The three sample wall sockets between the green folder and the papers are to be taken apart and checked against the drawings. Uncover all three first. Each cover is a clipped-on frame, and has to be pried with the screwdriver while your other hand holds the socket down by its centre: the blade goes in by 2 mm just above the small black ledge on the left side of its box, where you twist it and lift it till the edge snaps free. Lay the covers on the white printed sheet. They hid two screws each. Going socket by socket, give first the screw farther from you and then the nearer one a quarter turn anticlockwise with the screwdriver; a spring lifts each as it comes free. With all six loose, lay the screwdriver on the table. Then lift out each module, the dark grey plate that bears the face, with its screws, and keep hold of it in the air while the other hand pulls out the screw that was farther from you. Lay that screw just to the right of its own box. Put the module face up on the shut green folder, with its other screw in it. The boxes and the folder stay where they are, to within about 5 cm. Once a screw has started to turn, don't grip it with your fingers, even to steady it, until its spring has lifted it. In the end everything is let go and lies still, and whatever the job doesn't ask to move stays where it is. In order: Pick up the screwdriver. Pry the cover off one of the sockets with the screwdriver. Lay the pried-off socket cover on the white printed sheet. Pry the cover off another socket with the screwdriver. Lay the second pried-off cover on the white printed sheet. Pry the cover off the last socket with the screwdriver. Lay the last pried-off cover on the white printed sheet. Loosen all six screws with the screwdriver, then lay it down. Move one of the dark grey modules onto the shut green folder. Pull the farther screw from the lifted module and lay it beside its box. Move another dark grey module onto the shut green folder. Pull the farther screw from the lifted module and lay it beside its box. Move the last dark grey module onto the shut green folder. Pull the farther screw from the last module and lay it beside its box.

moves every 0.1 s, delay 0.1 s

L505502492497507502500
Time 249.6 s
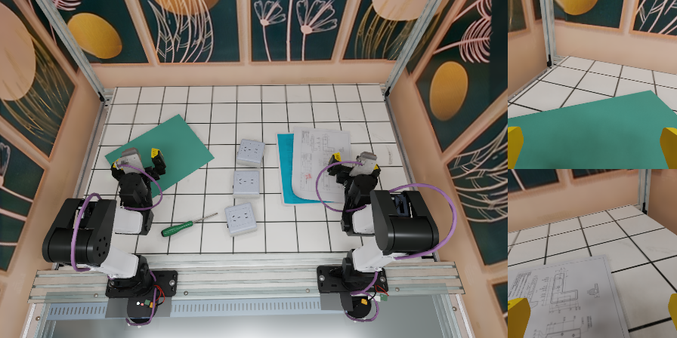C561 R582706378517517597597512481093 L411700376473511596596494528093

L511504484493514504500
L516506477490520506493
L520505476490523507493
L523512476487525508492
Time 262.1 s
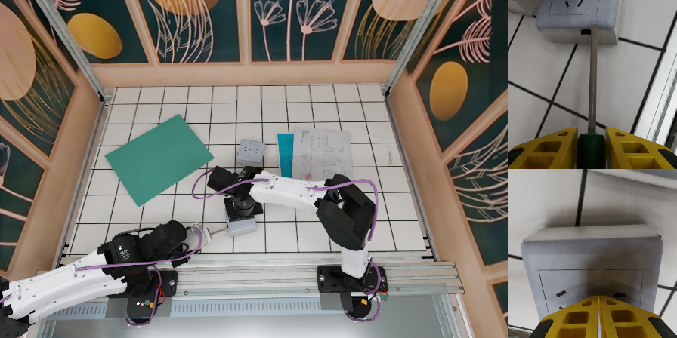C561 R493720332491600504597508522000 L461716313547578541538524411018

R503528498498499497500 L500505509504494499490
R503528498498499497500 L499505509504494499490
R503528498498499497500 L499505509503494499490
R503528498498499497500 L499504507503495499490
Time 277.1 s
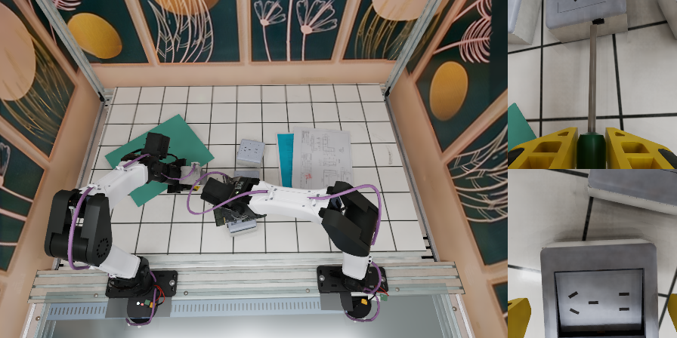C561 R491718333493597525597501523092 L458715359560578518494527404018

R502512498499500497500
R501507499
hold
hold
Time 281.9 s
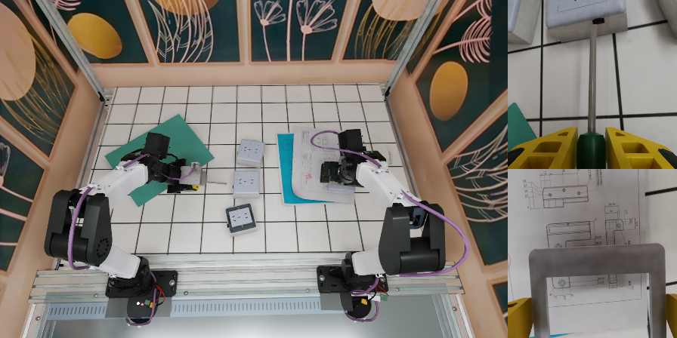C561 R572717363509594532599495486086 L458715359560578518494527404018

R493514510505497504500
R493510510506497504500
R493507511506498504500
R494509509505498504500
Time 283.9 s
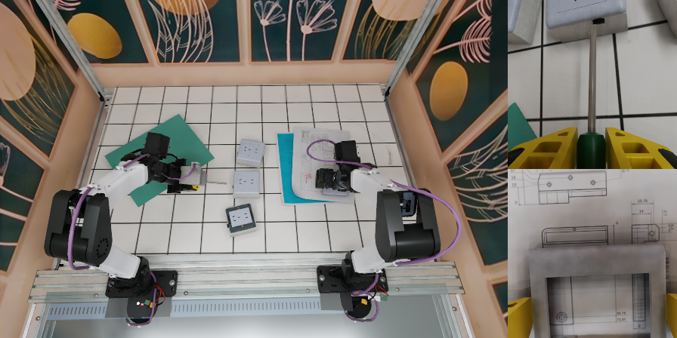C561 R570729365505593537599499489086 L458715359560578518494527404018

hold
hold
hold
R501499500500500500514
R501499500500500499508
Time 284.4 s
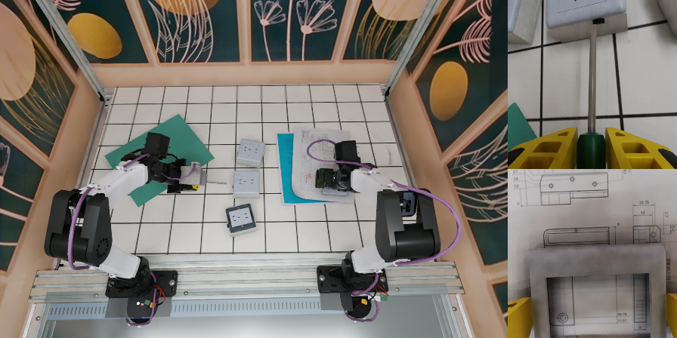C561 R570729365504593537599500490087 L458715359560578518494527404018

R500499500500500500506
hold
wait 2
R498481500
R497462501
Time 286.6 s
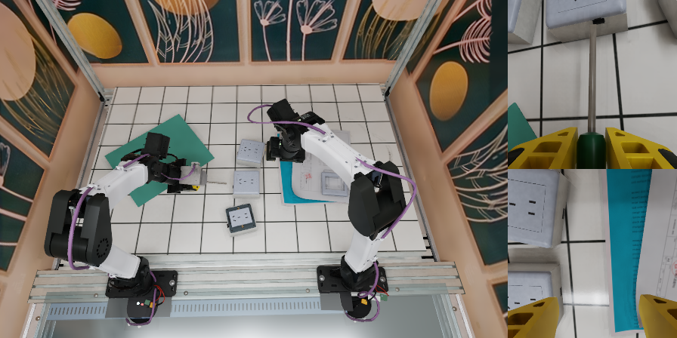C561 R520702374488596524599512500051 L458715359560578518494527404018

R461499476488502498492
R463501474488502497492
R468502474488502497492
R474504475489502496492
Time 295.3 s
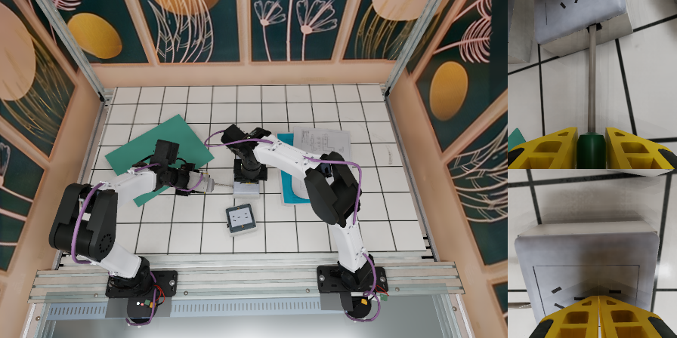C561 R498720362493600506600507497000 L464720361562575523486540409018

R500536499497499497500 L507481502508504494490
R500536499497499497500 L507483502507504494490
R500536499497499497500 L506490502504503495490
R500536499497499497500
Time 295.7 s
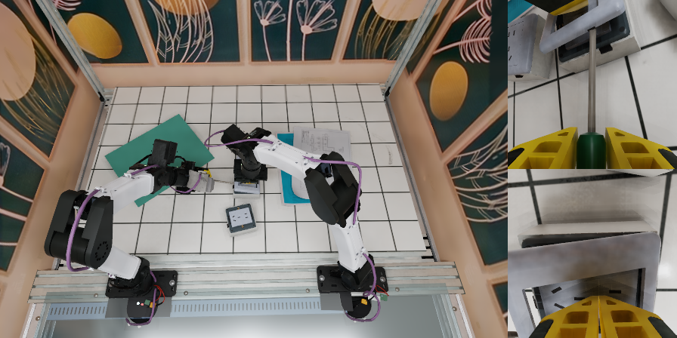C561 R498720362493600506600507497000 L466714362568568526485548414018

R500536499497499497500 L494507500498498503490
R500536499497499497500 L493509500497497504490
R500536499497499497500 L493509500497497504490
R500536499497499497500 L493509500497497504490
R500536499497499497500 L494509500497497504490
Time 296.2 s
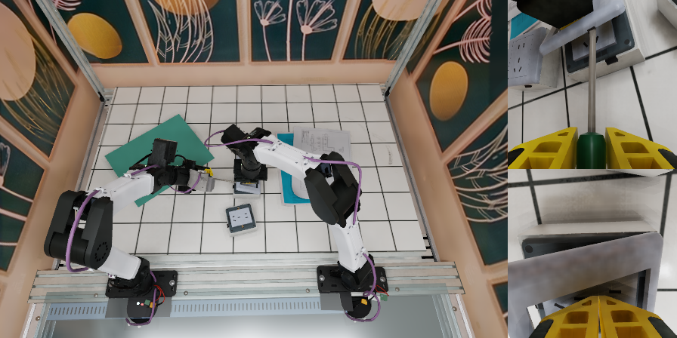C561 R498720362493600506600507497000 L467713362570566526484550415018

R500536499497499497500 L495508499497498503490
R500536499497499497500 L496508498497498502490
R500536499497499497500 L497507497497499501490
R500536499497499497500 L498506497497499501490
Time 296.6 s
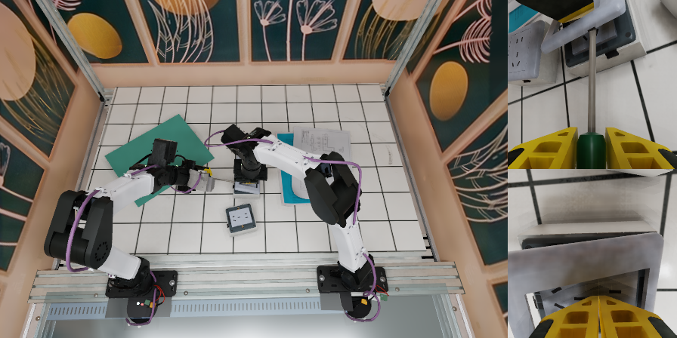C561 R498720362493600506600507497000 L467714362568568527484550415018

R500536499497499497500 L498504497
R500536499497499497500 L499502498
R500536499497499497500
R500536499497499497500
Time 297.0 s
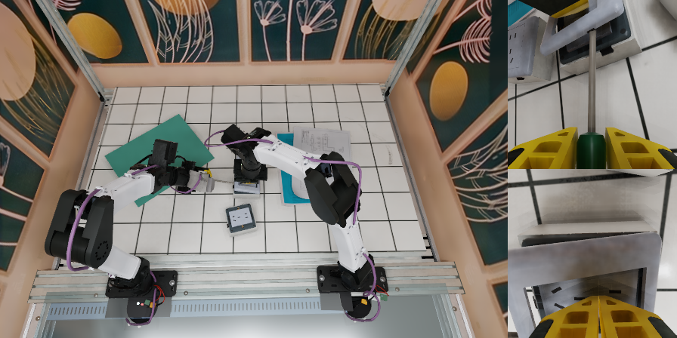C561 R498720362493600506600507497000 L466715362567569526484548414018

R500536499497499497500
R500536499497499497500
R500535499497499497500
R500536499497499497500 L496503499498499500490
R500536499497499497500 L491507499496498501490
R500527499498500498500 L481506497491495502490
R500518499 L475503495487494503490
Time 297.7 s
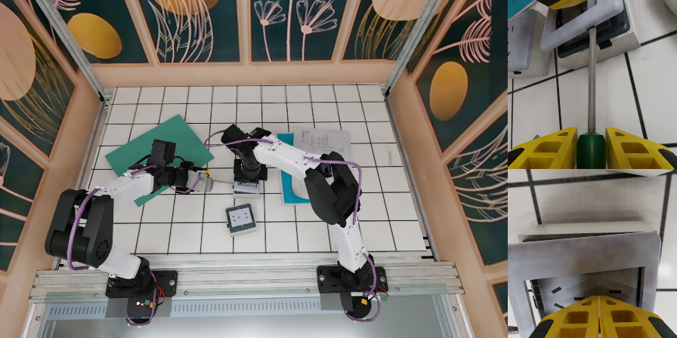C561 R498720362493600506600507497000 L464716362566570526486546412018

R500512500499500499500 L468491498486494504490
R500505500 L466480504487496504490
R500501500500500500500 L469475507490498503490
R500494500 L483482515492500502490
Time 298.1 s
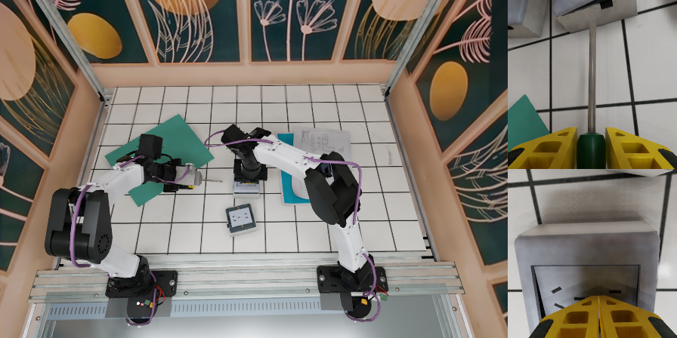C561 R498720362493600506600507497000 L453715363561576523494533406018

R499487501 L497490522493503501490
R499482501 L506493531495504500490
R499474501503500499500 L510492538499504500490
R499469502506500498500 L512491539500504500490
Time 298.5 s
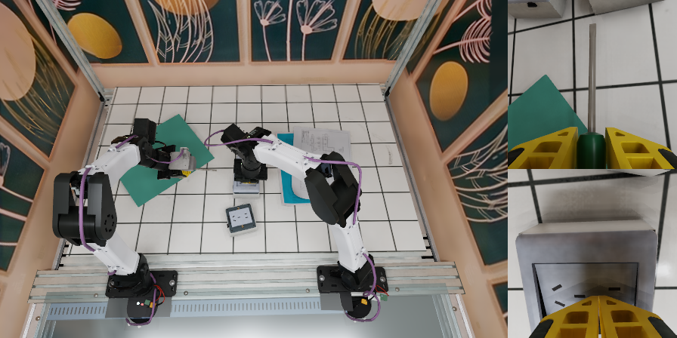C561 R497719362493600506600507497000 L449713372560578518495526404018

R500467501509500496500 L515491540501504500490
R500467501511501495540 L516493541501504500490
R499466503513502495540 L516494538500504500490
R499466505514502496527 L515495535500503500490
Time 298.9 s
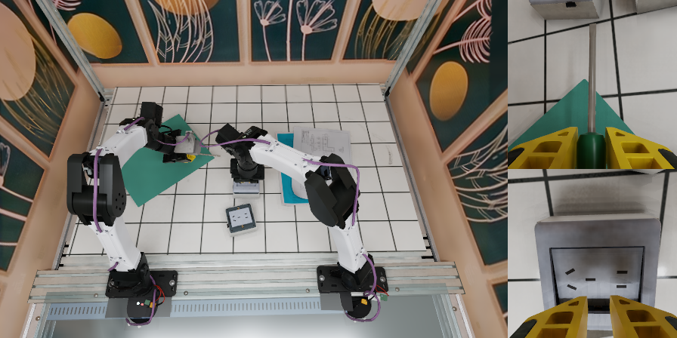C561 R496716360496600509600504499027 L452712386560578518493527404018

R501468507513502497500 L513495524
R503474508512502498540 L516499512
R505478510511502498540 L519502504
R504481511510502499525 L521504502
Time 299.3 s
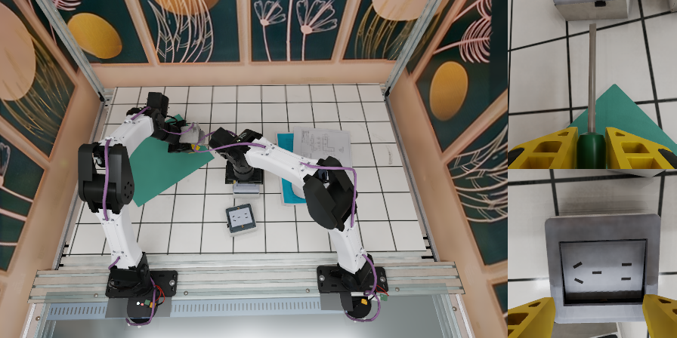C561 R495715360500599515600500498069 L455713394560578517492527404018

R503483510510501500500 L519504504
R502484509510501500500 L515504507
R502487509509501501510 L511502508
R501489510508501501510 L508500508
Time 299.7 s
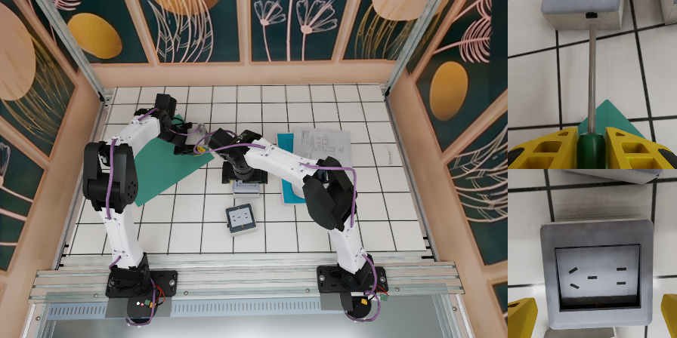C561 R495715360503598518600498498086 L459715392560579514491524403018

R501491511508501502505 L507498508503501499490
R501492512508501502500 L507497508503501499490
R501492511507501501500 L507497507503501499490
R501489511507501501500 L507497507503501499490
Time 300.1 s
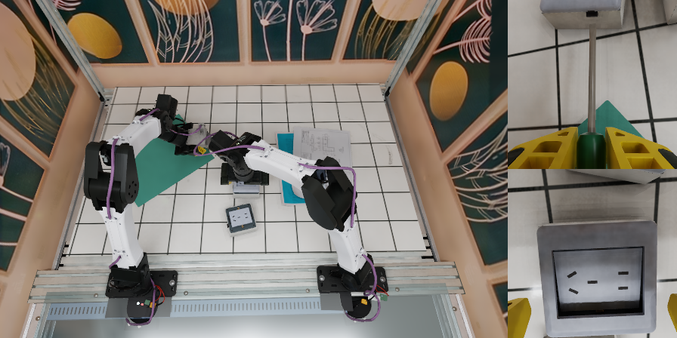C561 R495717360503598518600498498092 L459716393560579513491523403018

R501487511507501501500 L506496507503501499490
R501487511507501501500 L505495507503501499490
R501487511507501501500 L503495506
R501487511507501501500 L501496503
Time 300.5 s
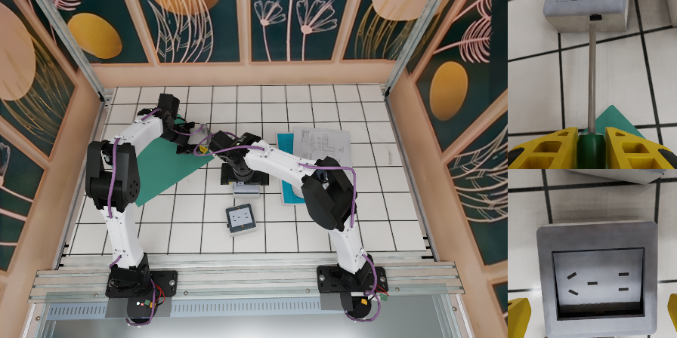C561 R495717361503598519600498498092 L461715394560578515490526404018

R501488509506501502500
R501489507505500502500
R500490504504500502500
R501494501
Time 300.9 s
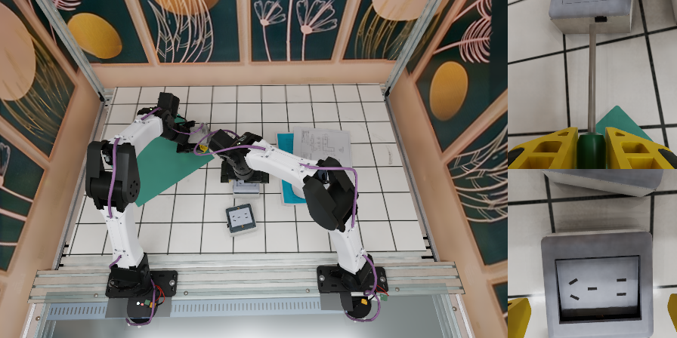C561 R495715363502597523600498497092 L461715395560578515490526404018

hold
R502503499
R501503499
R500502499
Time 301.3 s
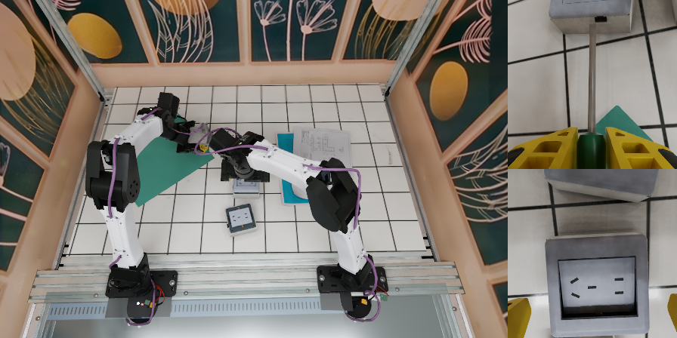C561 R496714363502597525600499497092 L461715395560578515490526404018

R500502499
R500502499
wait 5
R499507501
R499511502
R499514503
R499515503
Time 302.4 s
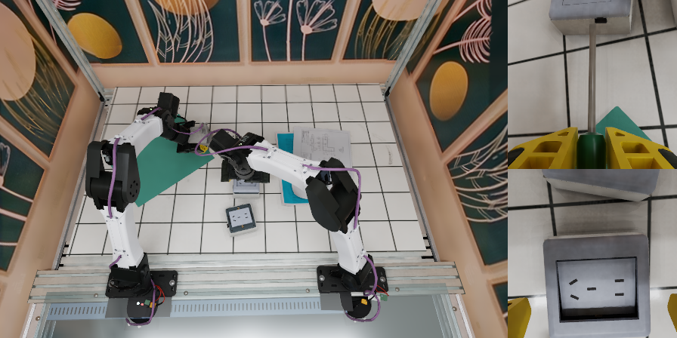C561 R496715363501597525600499497092 L461715394561578515490526404018

R499512503
R500514503
R500515503
R501518503
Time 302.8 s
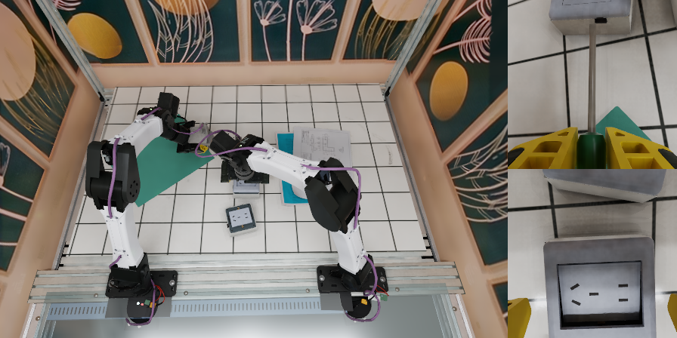C561 R495716363500597526600500497092 L461715394561578515490526404018

R501518503498500498500
R501516503498500498500
R501515502498500498500
R502515502497500497500
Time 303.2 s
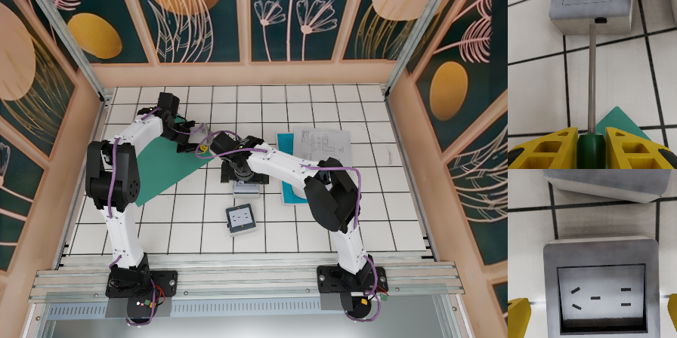C561 R495717364500596527600501497092 L461715394561578515490526404018

R502515501497500497500
R503515501497500497500
R503514501497500497500
R502511501498500498500
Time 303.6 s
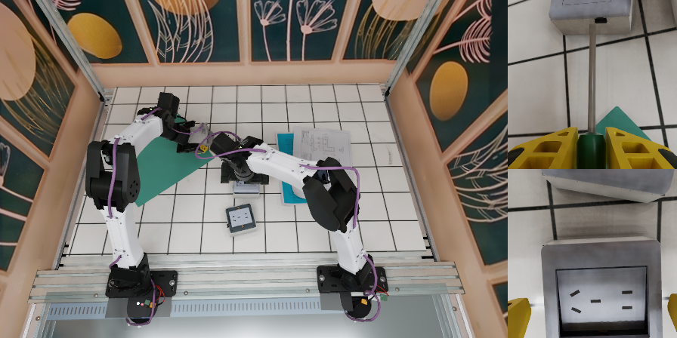C561 R495719364501597526600500497092 L461715394561578515490526404018

R501506501
hold
hold
hold
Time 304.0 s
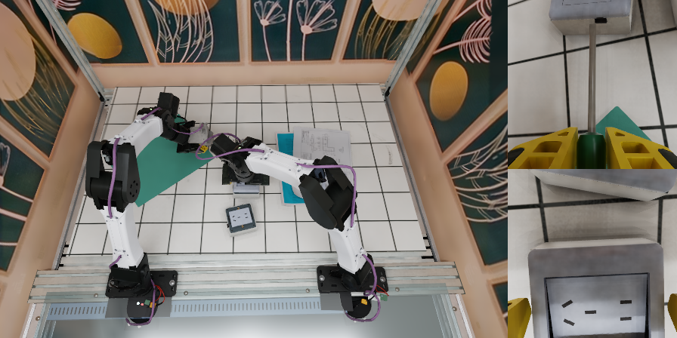C561 R496721364503597524600498498092 L461715394561578515490526404018

R499499500500500500495
R499499500500500500495
R499499500500500500492
R499499500500500500492
R499499501500500501492
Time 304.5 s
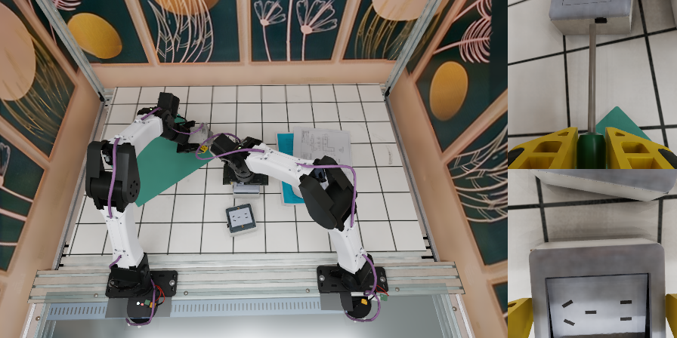C561 R496721364503597524600498498086 L461715394561578515490526404018

R499499501500500501495
R499499500500500501495
R499490500500500500506
R499480500
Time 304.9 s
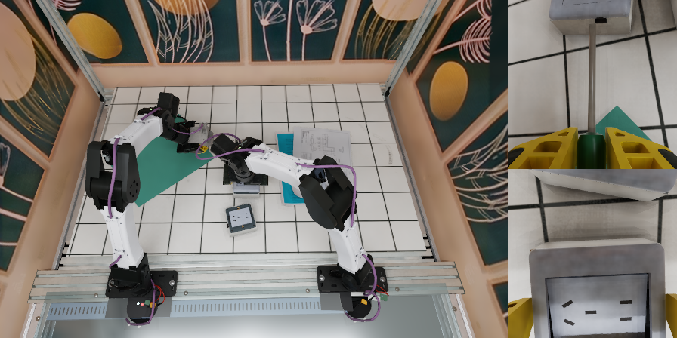C561 R496721364503597524600498498086 L461715394561578515490526404018

R502462503
R508449502
R525458505499501498500
R540471507500502497500
